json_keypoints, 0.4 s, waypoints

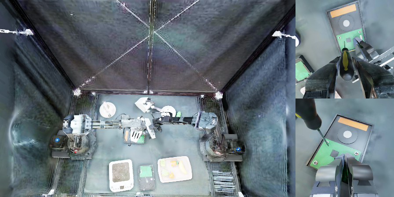R 83 59 34, -24 67 -70, 94 33 0, 0. L 48 74 166, 3 12 -99, 96 -29 -1, 20. Camera -234 23 1242, 45 -1 -89, 1 -100 2
{"right": {"points": [111.6, -21.6, 118.3, 73.2, 55.9, 34.5, 92.0, 62.6, 34.4]}, "left": {"points": [44.3, 59.5, 284.9, 66.7, 68.2, 165.7, 28.4, 79.7, 166.0]}}

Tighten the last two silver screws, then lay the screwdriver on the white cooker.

{"right": {"points": [118.1, -25.5, 110.8, 81.1, 50.4, 25.0, 100.0, 56.8, 24.8]}, "left": {"points": [36.5, 72.2, 283.6, 53.6, 84.0, 164.9, 34.2, 89.5, 164.4]}}
